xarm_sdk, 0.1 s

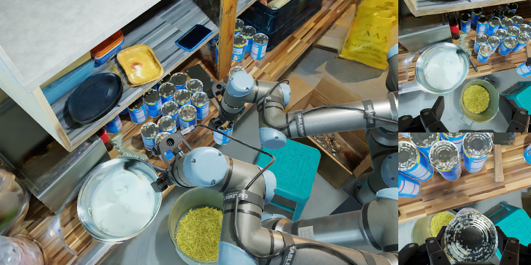R 522 53 181, 20 -1 -98, -6 -100 0, 75. L 375 364 412, 47 0 -88, 1 -100 0, 88. Camera 26 530 1263, 41 -30 -86, -60 -80 0
right.set_servo_cartesian([521.5, 53.0, 180.8, 179.9, -11.7, -3.1])
right.set_gripper_position(728)
left.set_servo_cartesian([374.9, 363.8, 412.0, 179.8, -28.0, 0.6])
left.set_gripper_position(850)

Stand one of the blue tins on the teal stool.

right.set_servo_cartesian([507.5, 43.5, 194.4, 179.9, -11.7, -3.1])
right.set_gripper_position(338)
